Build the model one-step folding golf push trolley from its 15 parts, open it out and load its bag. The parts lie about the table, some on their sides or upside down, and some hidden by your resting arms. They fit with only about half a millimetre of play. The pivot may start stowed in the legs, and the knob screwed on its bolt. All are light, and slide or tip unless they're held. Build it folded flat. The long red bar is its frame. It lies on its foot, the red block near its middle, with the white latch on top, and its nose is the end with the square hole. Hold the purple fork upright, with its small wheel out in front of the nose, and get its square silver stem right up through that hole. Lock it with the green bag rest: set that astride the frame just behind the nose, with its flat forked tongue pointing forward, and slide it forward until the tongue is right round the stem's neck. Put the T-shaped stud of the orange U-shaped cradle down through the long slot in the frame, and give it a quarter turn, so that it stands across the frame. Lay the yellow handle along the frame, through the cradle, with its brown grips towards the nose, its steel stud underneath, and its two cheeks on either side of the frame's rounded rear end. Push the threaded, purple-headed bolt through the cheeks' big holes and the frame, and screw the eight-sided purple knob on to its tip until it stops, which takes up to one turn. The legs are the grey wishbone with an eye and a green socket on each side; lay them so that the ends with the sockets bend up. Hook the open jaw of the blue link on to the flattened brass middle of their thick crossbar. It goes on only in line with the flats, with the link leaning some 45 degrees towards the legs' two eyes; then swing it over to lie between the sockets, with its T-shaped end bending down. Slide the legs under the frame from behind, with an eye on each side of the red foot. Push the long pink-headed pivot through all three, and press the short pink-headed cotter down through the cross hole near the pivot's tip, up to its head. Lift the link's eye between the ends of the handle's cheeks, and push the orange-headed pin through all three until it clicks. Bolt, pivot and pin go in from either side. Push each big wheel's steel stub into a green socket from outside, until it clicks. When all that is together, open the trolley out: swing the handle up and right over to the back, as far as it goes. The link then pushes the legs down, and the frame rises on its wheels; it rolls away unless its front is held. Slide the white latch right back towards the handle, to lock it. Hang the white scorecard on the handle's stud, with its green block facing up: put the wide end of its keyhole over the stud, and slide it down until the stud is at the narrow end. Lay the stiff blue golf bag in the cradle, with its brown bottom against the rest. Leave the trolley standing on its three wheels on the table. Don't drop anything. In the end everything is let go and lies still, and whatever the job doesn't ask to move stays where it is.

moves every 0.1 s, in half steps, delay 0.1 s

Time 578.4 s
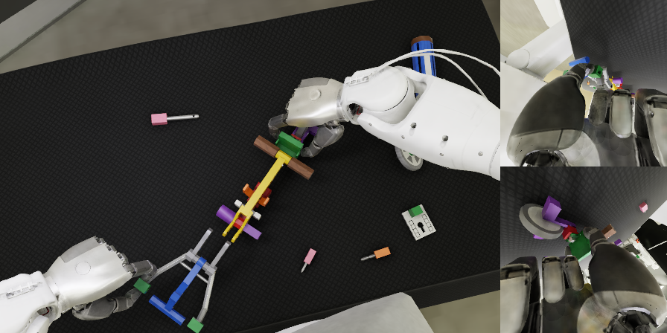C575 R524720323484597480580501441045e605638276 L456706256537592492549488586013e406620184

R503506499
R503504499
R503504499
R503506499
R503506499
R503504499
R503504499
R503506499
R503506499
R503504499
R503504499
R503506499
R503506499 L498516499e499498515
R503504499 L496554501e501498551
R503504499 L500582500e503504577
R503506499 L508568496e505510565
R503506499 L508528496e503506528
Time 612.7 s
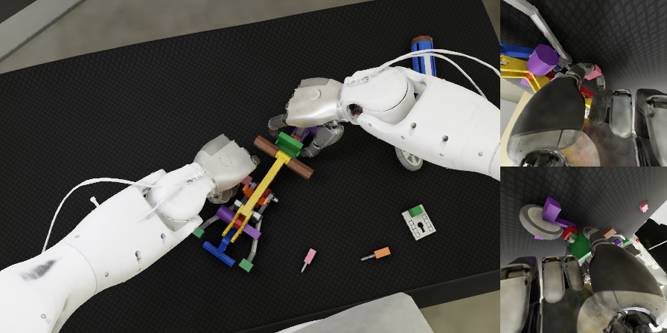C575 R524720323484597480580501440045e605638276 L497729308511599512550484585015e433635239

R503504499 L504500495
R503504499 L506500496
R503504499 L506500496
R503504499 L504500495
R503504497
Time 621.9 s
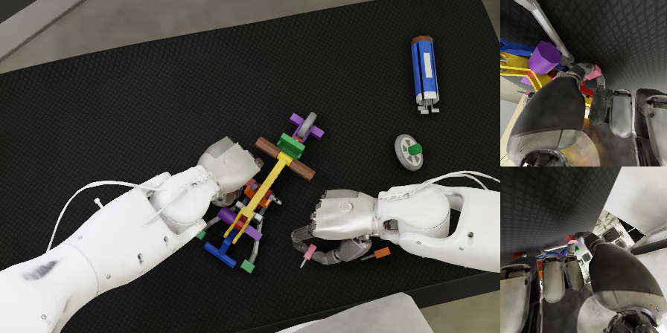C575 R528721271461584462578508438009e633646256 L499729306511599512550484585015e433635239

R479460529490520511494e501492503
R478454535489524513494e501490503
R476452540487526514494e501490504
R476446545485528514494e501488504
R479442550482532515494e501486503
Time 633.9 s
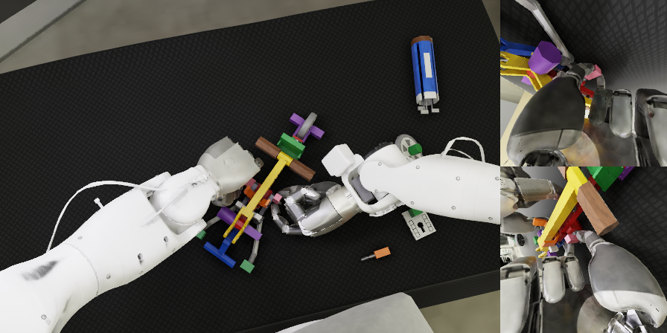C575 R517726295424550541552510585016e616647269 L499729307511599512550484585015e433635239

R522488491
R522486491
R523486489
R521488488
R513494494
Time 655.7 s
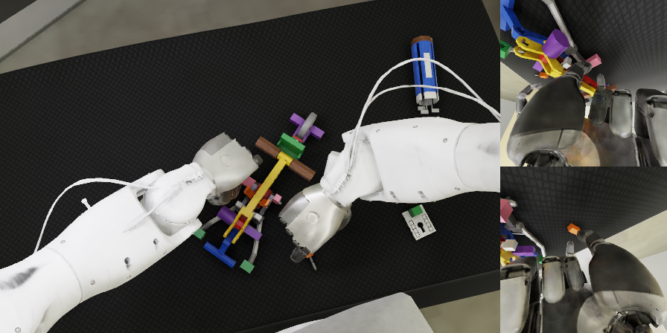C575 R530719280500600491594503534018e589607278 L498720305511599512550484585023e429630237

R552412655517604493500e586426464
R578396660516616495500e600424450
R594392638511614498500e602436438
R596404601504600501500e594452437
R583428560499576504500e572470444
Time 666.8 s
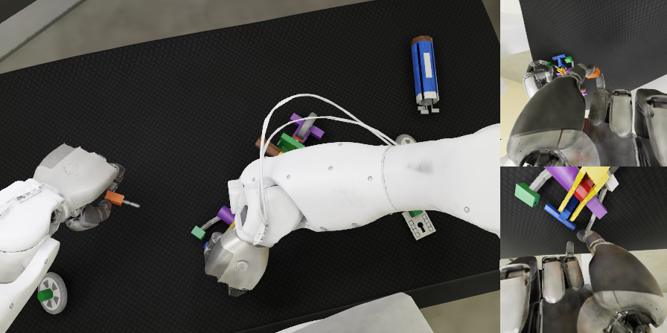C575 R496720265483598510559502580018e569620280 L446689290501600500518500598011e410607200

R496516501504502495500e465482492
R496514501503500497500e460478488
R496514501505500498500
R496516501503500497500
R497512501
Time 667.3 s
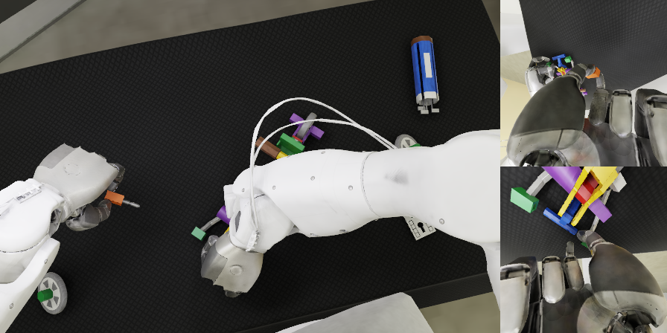C575 R495724265487598514560497580018e563619278 L446689290501600500518500598011e410607200

R500510500503500497500e481494493
R499510502e479492493
R496508501503502497500
R496510501
R498510499503500499500
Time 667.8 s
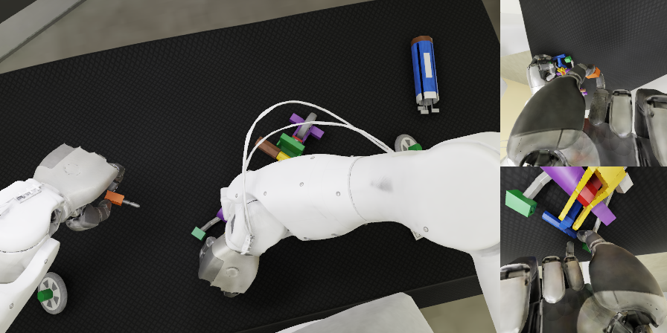C575 R494727266489598516561493579018e559619277 L446689290501600500518500598011e410607200

R500506500
R500506500
R499506502
R499506502
R499508502
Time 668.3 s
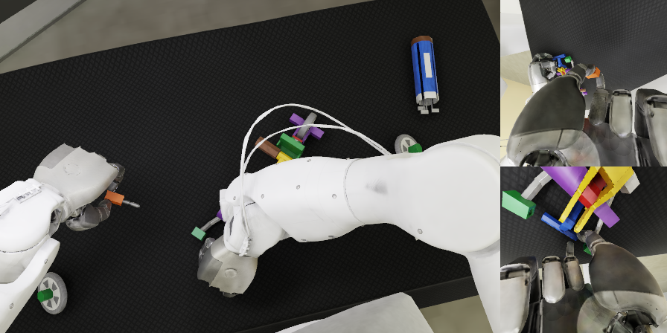C575 R494729266490598517561493579018e558620277 L446689290501600500518500598011e410607200

R499508502
R500504500
R500504500
R499506502
R499508502
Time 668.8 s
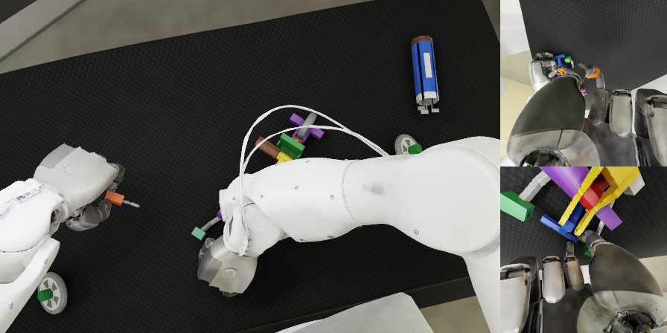C575 R494730266490598517561493579018e558622277 L446689290501600500518500598011e410607200

R499508502
R499506502
R500506500
hold
hold
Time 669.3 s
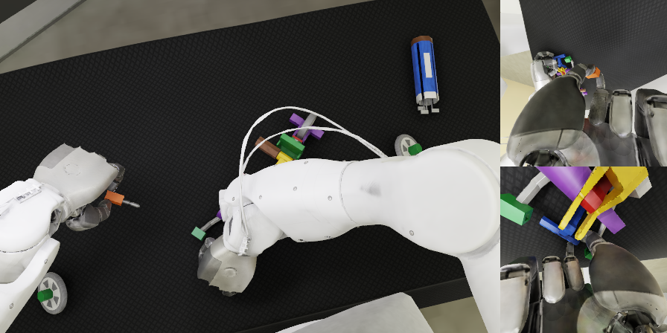C575 R494732266490598517561493579018e557623277 L446689290501600500518500598011e410607200

R501500503501500498481
R501500503501500498481
R500500500500500500491
R500500500500500500491
R500500500500500500491
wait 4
R500500500501500503491
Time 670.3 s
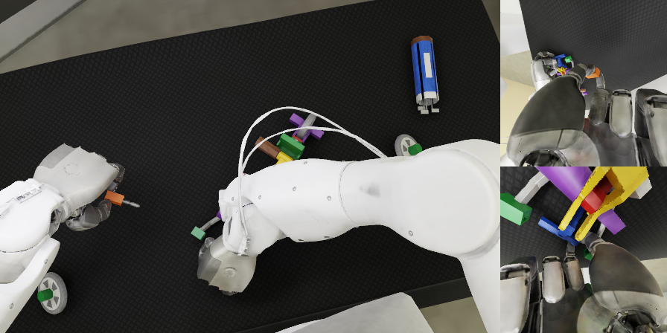C575 R494732266490598517561492579011e558623277 L446689290501600500518500598011e410607200

R500500500502500505491
R500496500498500506491
R502492501494500506491
R501490503493500508491
R499490502493500508491
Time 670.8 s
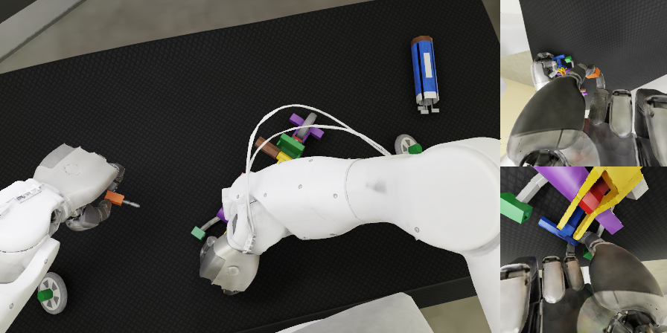C575 R494730266485598514561498579011e560623277 L446689290501600500518500598011e410607200

R500492500492500506491
R500492500492500506491
R500492500493500508491
R502492501493500508491
R502492501492500506491
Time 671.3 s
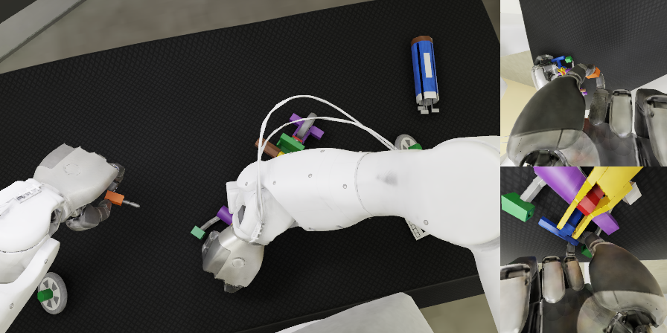C575 R494728266480598507560507579011e563624278 L446689290501600500518500598011e410607200

R502492501492500506491
R499492502494500506491
R501492503494500506491
R502492501492500506491
R502492501492502506491
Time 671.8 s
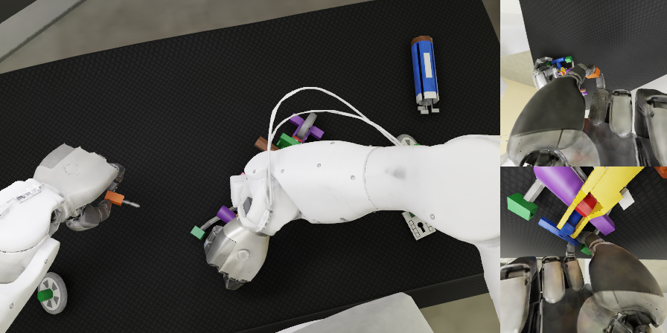C575 R495726267475597499560516579011e565625279 L446689290501600500518500598010e410607200

R500496500496502505491
hold
hold
hold
L504506501501502498492e501502504
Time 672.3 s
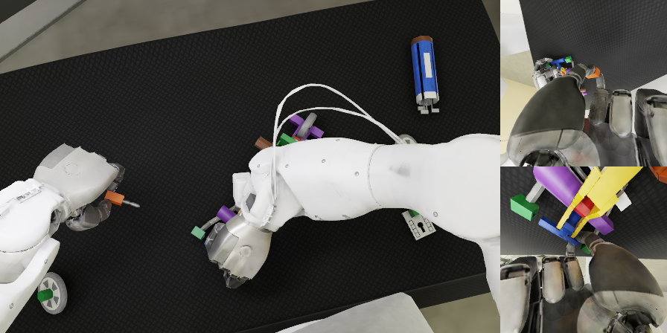C575 R495726267474596498560518578011e566626279 L446689290501600500518500598010e410608201

L514520507504506495492e501508515
L530538512506512489492e503518528
L542554512507516486492e506528538
L554566510508520482492e506536544
L564572503510522478492e509546548
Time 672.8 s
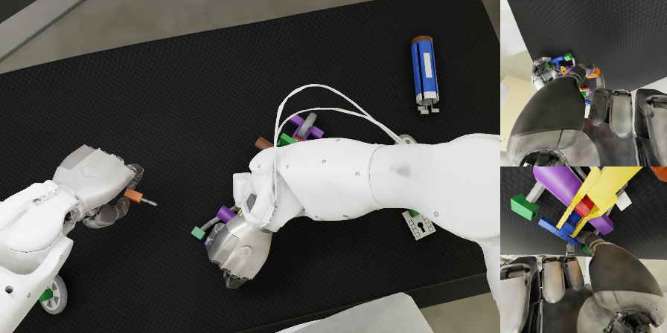C575 R495726267473596498560518578011e566626279 L455700293512599505529491595010e411613207

L572576495510522476492e510554544
L574574487511522474492e512560540
L572566480508520475492e514560532
L563556475508516477492e513554524
L548542476506512483492e511544517
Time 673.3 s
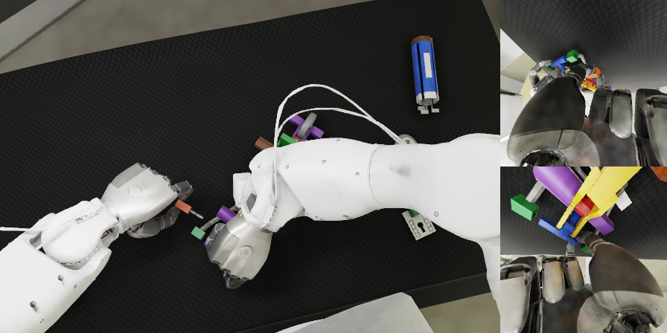C575 R495726267473596498560519578011e566626279 L473717290536593510542474587010e413626216

L529526484503508491492e506526508
L510510495e503510503
hold
hold
hold
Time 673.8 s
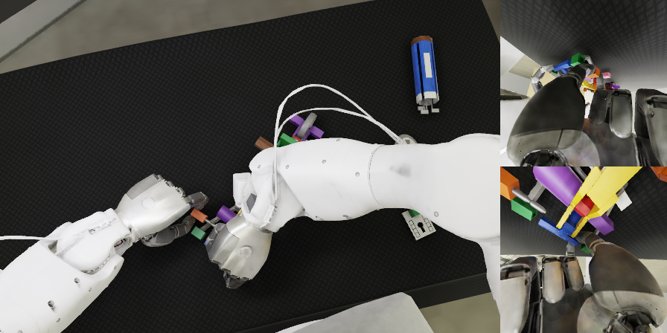C575 R495726267473596498560519578011e566626279 L477721288541591510544471585010e415631218

hold
L503500497
L506500496
L505500498
L504500499
L505500498
L506500496500502500492
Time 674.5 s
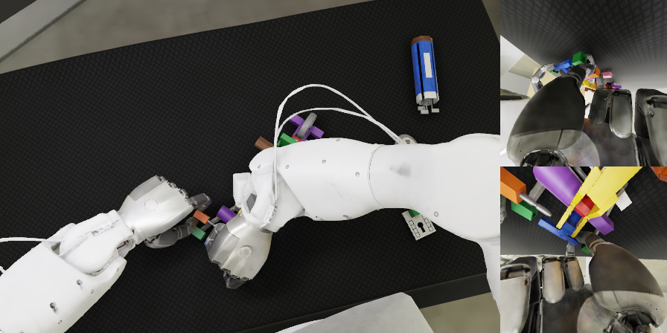C575 R495726267473596498560519578011e566626279 L478721287541591510544471585010e415631218

L505500498
L503500497
hold
hold
hold
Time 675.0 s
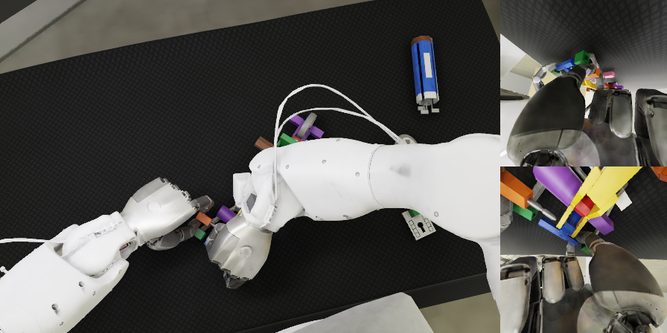C575 R495726267473596498560519578011e566626279 L479721287541591510545471585010e415631218

hold
L502498501
L503498499
L503500497
L506500496
L505500498
L505500498
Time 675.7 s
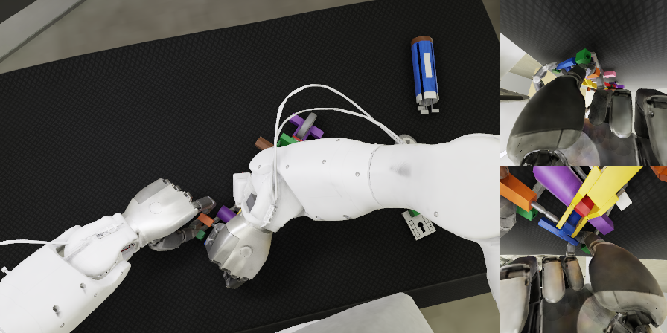C575 R495726267473596498560519578011e566626279 L480720286541591510545470585010e415631218

L506500496
L503500497
L503500497
L506500496
L505500498
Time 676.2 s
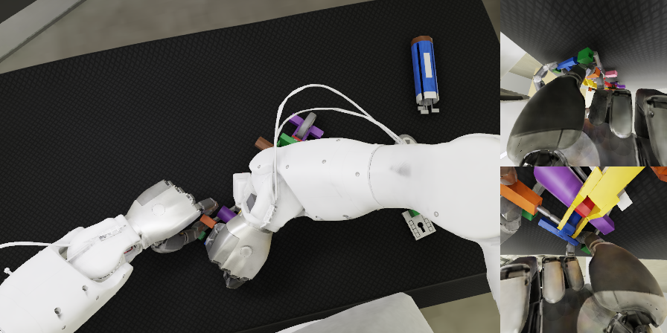C575 R495726267473596498560519578011e566626279 L481720285541591510545471585010e415631218

L505500498
L506500496
L503500497
hold
hold
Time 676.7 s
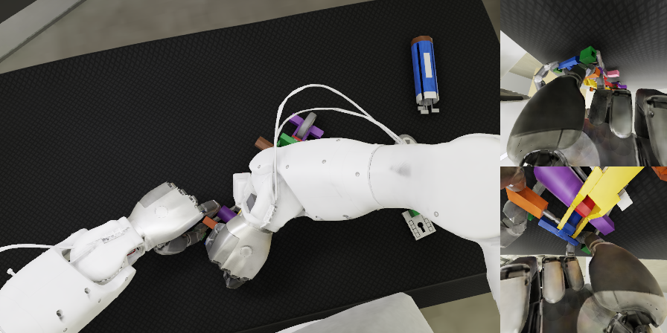C575 R495726267473596498560519578011e566626279 L482720285541591510545471585010e415631218

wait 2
L505500498
L508500496
L503500497
L503500497
L506500496
L505500498
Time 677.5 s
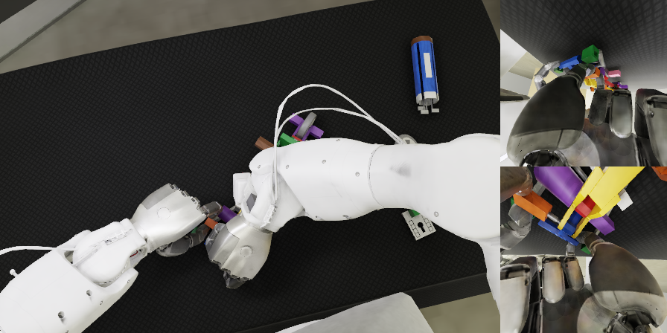C575 R495726267473596498560519578011e566626279 L483720284541591510544471585010e415631218

L505500498
L506500496
L506500496
L506500496
L506500496
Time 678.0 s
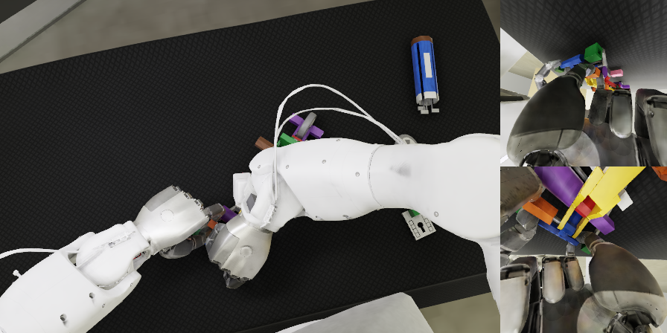C575 R495726267473596498560519578011e566626279 L485720283541591510544471585010e415631218

L505500498
L506500496
L506500496
L505500498
hold
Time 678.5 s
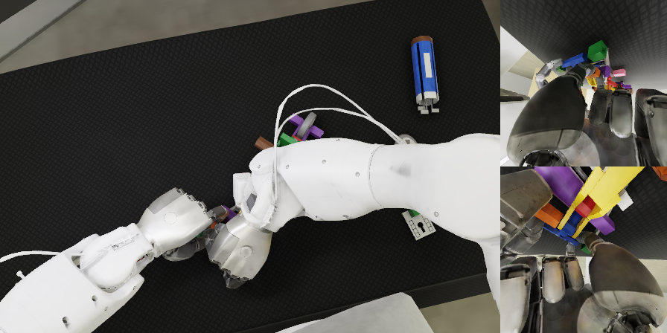C575 R495726267473596498560519578011e566626279 L486720282541591510544471585010e415631218

hold
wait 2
R500500500500500500514 L501500498500502500514
R500500500500500500510 L501500498500502500512
R500500500500500500506 L500500500500500500508
hold
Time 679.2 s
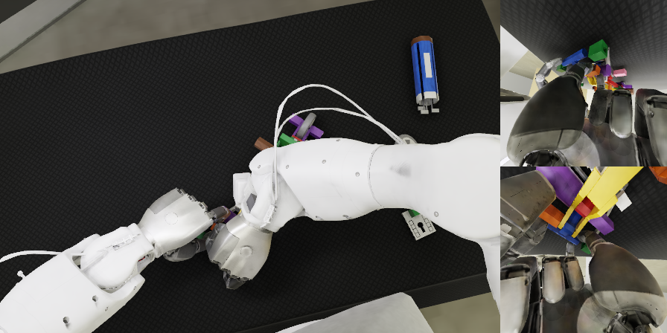C575 R495726267473596498560519578017e567625279 L486720282541591510545471584018e414630218

hold
hold
R504488499 L494490498
R506476500 L491478497
R506474502 L488476498
R508474503 L488476498
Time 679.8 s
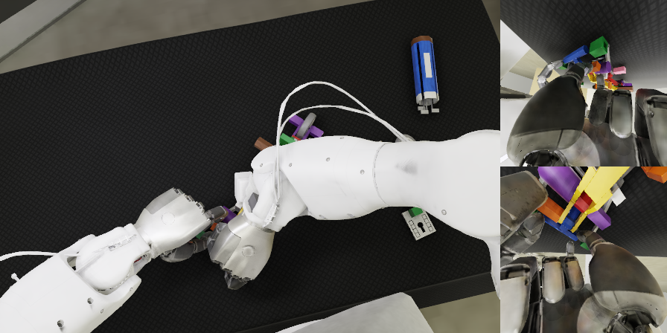C575 R496722267473596498560519578017e568622280 L485717281541591510545471584018e413629216

R508474503 L488476498
R506474502 L488476498
R504486501 L492486499
L498496499
hold
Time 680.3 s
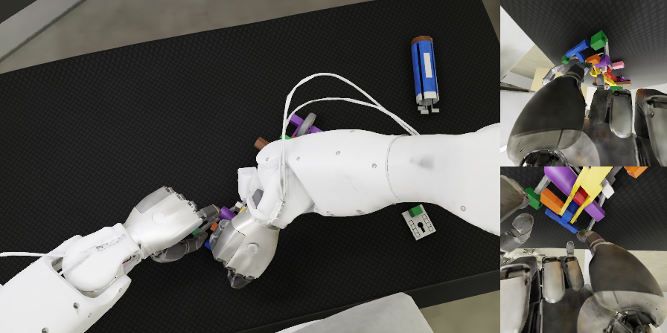C575 R497717267473596498560519578017e570618280 L483712281541591510545471584018e411626211

hold
hold
L487490500e496494488
L460460493499500504500e483480456
L437426480e474468417
L429404471e474470392
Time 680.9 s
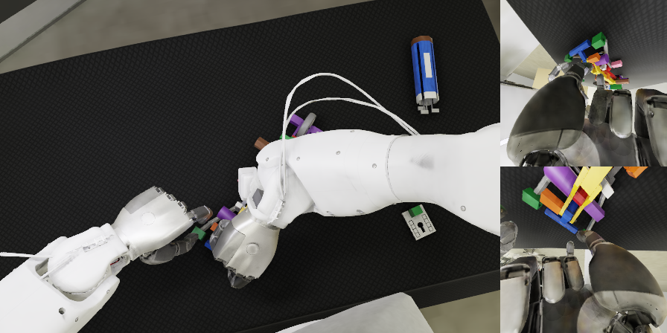C575 R497717267473596498560519578017e570618280 L475704279539592509546472584018e409624203

L443400463e483484384
L462414464501498496500e492498400
L479446476e499506436
L494480492e500504475
hold
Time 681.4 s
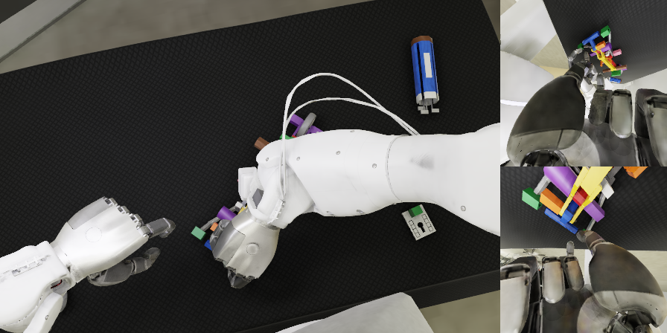C575 R497717267473596498560519578017e570618280 L467686271541591510545471585018e406621183

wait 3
Le500500500
L502500501e499502502
L506498502499500497500e499502502
L508500503498498495500e501504504
L509500503498498493500e500504506
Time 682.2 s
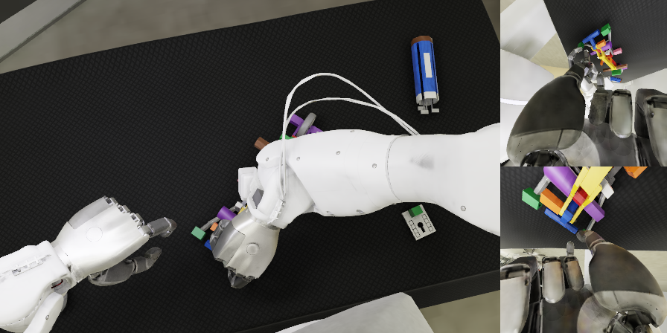C575 R497717267473596498560519578017e570618280 L468686272542590509544471585018e406622183

L513500505498498493500e499506508
L517500506496498492500e499508508
L519500507495496490500e501510511
L521500507495496490500e501512509
L523500508496496488500e501514511
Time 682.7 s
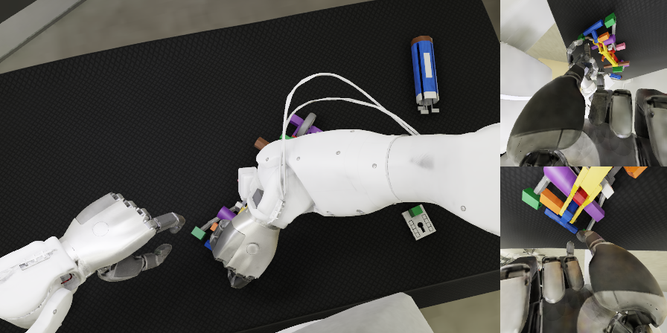C575 R497717267473596498560519578017e570618280 L472686274549587508539470587018e406624185

L523502506494494485500e501516509
L525500508494494485500e501520509
L526500509493492485500e501522509
L526500509491492482500e502524507
L526498509492492480500e502528505
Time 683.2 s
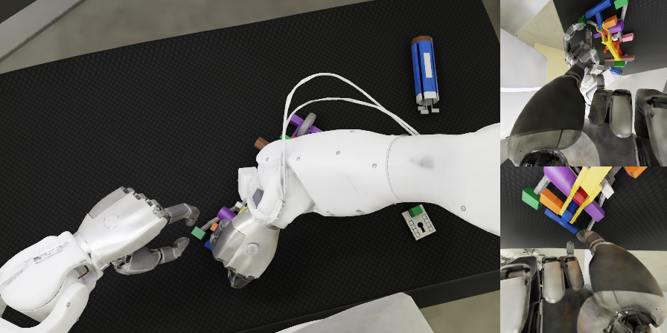C575 R497717267473596498560519578017e570618280 L479686276561579507529470591018e406629188

L524500510492488480500e503530503
L520500509491488478500e504532499
L518500510491486478500e505534498
L513500511489484477500e506536494
L509500511489484475500e508536490
